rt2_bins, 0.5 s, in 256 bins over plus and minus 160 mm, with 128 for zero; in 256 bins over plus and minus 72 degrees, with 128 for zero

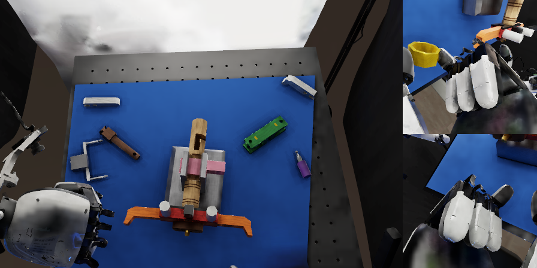R 262 -8 63, 70 -26 -66, 0 -93 37, 23, tips 47 98 66, 49 49 71, 27 75 4, 40 74 -11, 54 71 -26. L 347 200 73, -7 6 -100, -38 -93 -3, 32, tips 30 -104 72, 29 -48 75, 13 -73 13, 26 -76 -3, 41 -77 -15. Camera 174 17 684, 46 -1 -89, -2 -100 0

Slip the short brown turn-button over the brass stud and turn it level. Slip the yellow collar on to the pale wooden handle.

0 141 69 125 117 152 152 171 128 128 128 128 128 128 128 128 128 128 128 128 128 128 128 191 93 162 115 115 186 255 128 128 128 128 128 128 128 128 128 128 128 128 128 128 128
